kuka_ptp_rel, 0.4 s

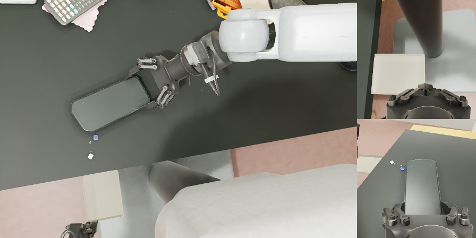R joints -1 55 -79 97 35 -12 -27, 270 114 27, -20 67 -72, 95 31 2, 79. L joints 142 -59 -41 -121 51 -8 28, -25 250 -24, 17 -34 -92, -98 1 -19, 2. Camera 172 188 859, 2 -20 -98, -15 -97 20

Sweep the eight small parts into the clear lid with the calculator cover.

R: PTP_REL {A1 -13.29, A2 -5.24, A3 6.74, A4 11.00, A5 10.55, A6 -10.31, A7 30.95}
R: GRIP(37.5)
L: GRIP(0.0)
